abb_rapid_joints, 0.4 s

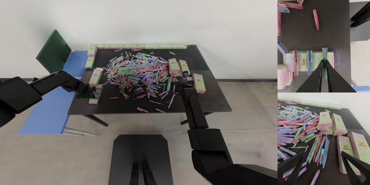R joints -5 8 0 -86 0 -1 35, 600 -271 103, 82 -10 -56, -2 -99 14, 99. L joints 43 -49 -65 63 -2 -65 3, 503 352 58, -2 -34 -94, -100 6 0, 10. Torso joints 20. Base. Camera 217 25 626, 50 0 -87, 0 -100 0
T_ROB_R: MoveAbsJ [-4.9,7.9,-0.2,-85.9,0.1,-0.5,35.4], vmax, fine, tool0;
T_ROB_R: g_MoveTo 99.1;
T_ROB_L: MoveAbsJ [43.3,-49.1,-65.2,62.5,-1.8,-64.9,2.7], vmax, fine, tool0;
T_ROB_L: g_MoveTo 9.9;
Set_torso [20.0];
Set_base [0.0,0.0,0.0];

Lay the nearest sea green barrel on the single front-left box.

T_ROB_L: MoveAbsJ [44.7,-48.2,-67.7,59.6,-5.9,-64.0,8.2], vmax, fine, tool0;
T_ROB_L: g_MoveTo 3.0;
Set_base [-0.1,0.0,0.0];
